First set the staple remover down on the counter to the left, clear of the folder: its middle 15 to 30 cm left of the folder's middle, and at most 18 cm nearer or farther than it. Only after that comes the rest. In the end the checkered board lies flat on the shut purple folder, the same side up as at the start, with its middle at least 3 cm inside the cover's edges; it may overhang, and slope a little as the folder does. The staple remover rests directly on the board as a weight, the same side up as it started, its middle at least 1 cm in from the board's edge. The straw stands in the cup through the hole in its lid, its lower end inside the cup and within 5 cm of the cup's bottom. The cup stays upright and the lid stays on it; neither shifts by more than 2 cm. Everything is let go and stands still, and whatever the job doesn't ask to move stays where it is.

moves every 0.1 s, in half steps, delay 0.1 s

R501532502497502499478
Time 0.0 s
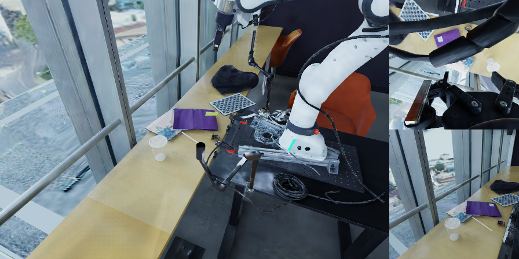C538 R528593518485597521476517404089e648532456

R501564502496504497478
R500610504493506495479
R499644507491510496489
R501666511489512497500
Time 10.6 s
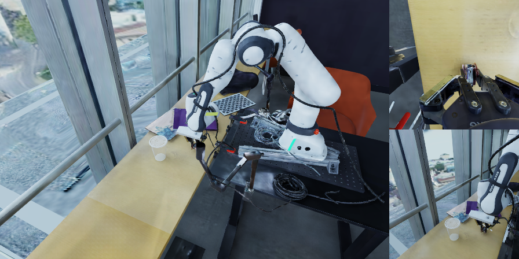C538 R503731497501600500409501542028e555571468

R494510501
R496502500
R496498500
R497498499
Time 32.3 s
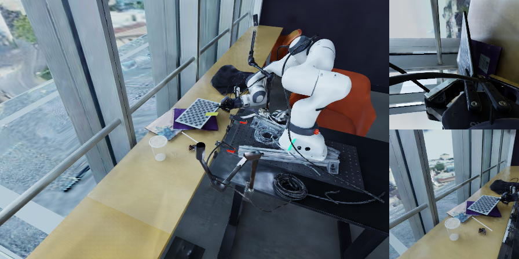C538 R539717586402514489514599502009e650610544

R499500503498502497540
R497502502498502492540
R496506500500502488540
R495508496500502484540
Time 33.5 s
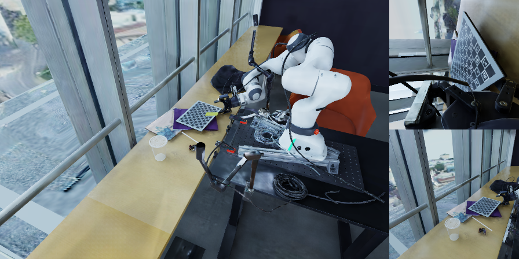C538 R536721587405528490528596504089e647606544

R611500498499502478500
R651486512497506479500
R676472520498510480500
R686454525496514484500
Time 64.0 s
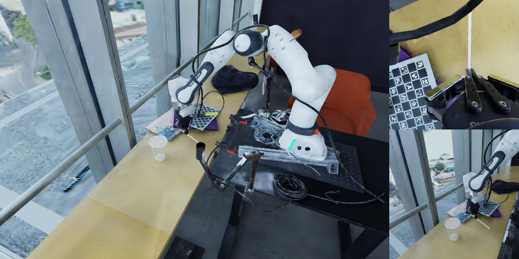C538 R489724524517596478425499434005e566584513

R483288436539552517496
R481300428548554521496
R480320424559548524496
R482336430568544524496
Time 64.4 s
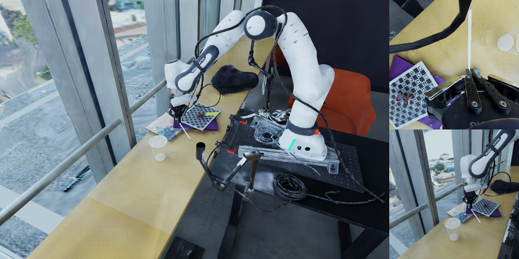C538 R478693513504600495409501458005e571561499

R479354434575536524496
R476364436577532528496
R469384440578526529496
R470398446579522527496
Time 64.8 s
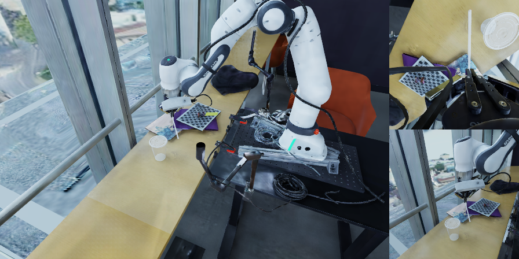C538 R470675500493594533404503473005e573550478

R467420454580518524496
R456432458582514523496
R444446461583508525496
R434460459584506524496
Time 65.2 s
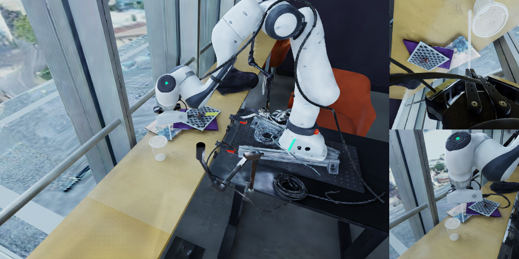C538 R466665490488573567402503480005e570551462

R432472465579504522496
R431478467573502519496
R439484477558502518496
R448488488546502516496
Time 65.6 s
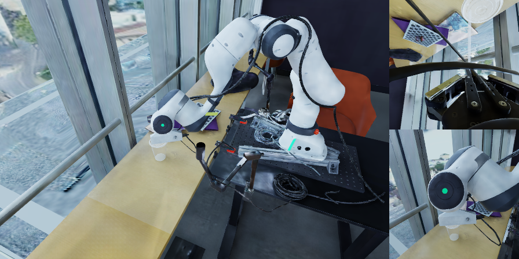C538 R460664481484543589402503481005e563562449

R460496502530502513496
R469502510519502510496
R478506514511502508496
R483506514508500507496
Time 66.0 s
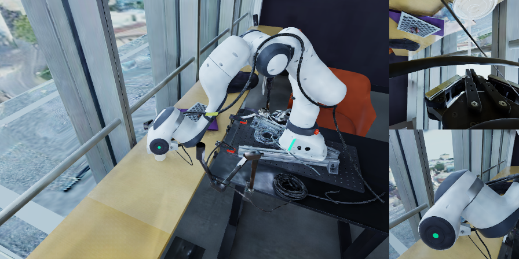C538 R456667480483533593402502482005e558571443

R486498512506500506496
R490490510506500506496
R490484510506500506496
R491480509506500506496
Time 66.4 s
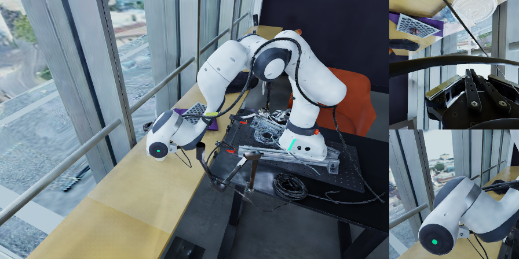C538 R455670480483533593402502482005e557573443

R492480511506500506496
R494480510506500506496
R494482510505500504496
R494482510505500504496
R494482510505500504496
R494482510505500504496
R494482510505500504496
R496484509505500504496
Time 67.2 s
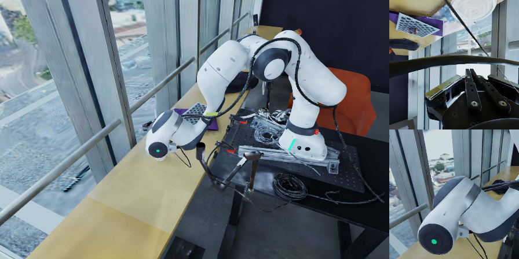C538 R455669480483532593402501482005e557574443

R497490506
R498496505
R500498504
hold
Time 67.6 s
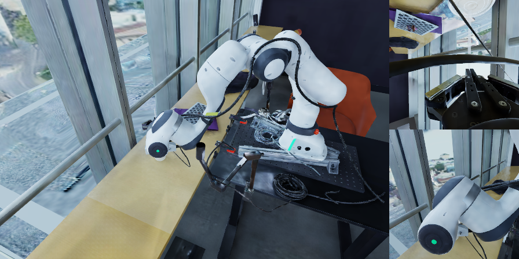C538 R454667481482529594402500482005e557574443

hold
hold
hold
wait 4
R503500496
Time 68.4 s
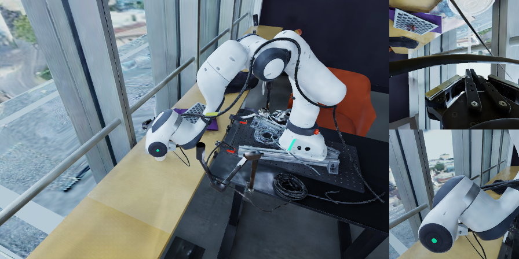C538 R454667482483530594402500482005e557574444

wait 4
R498502501
R494508501
R491510500
R491510500
R490510499
R490510499
R492510498
R493508499
R493508499
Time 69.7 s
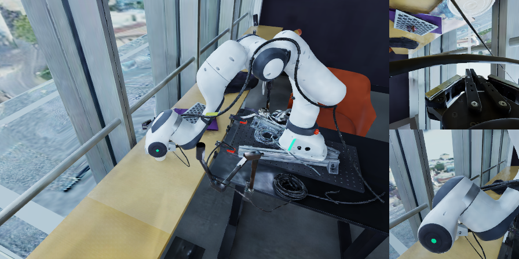C538 R454668482483530594402500482005e556574444

R493508499
R493508499
R493508499
R493508499
R495506498
R496504500
hold
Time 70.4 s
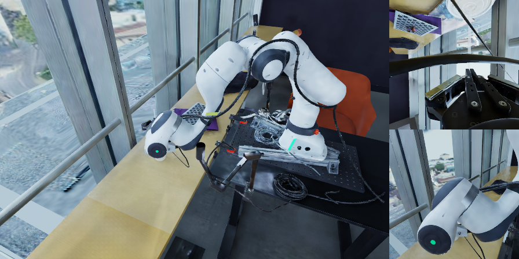C538 R454669482483530594402500482005e556575444

hold
R497504499
R497506499
R497510499
R497512499
R499512498
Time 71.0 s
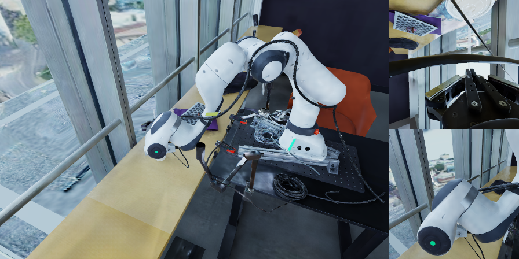C538 R453670482483530594402500482005e556576444

R497512499
R497512499
R497512499
R497514499
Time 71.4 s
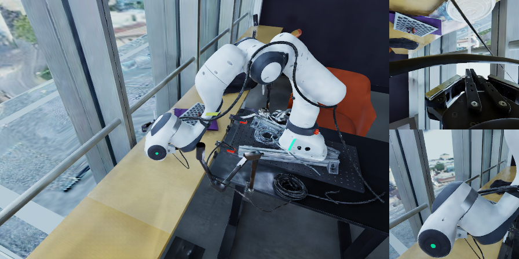C538 R453671482483530594402501482005e555577443

R497514499
R497510499
R497506499
R497504499
